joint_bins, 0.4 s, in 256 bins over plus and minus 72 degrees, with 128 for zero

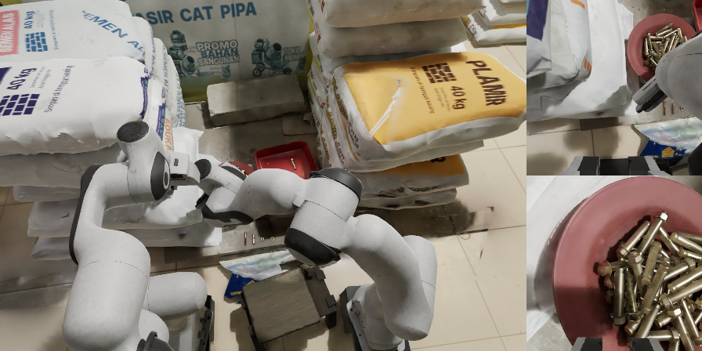R joints 68 38 -16 -105 -5 141 62, 410 179 199, 18 -14 -97, 65 -73 23, 17. L joints 6 -47 -7 -158 -6 114 51, 313 314 460, 5 0 -100, -3 -100 0, 17. Camera -152 43 1302, 50 -1 -87, -5 -100 -2

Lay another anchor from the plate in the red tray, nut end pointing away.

128 128 128 128 128 129 128 62 128 128 127 128 128 128 127 59
